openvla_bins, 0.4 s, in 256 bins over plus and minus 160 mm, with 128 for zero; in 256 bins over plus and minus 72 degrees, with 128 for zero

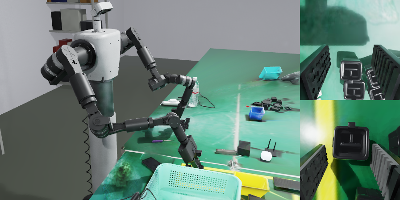R 238 331 1586, 47 86 18, -33 36 -87, 43. L 166 137 2012, -31 86 41, 30 -32 90, 42. Camera 877, 0 -94 -34

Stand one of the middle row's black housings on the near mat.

128 104 121 128 128 128 135 120 138 134 128 131 129 106
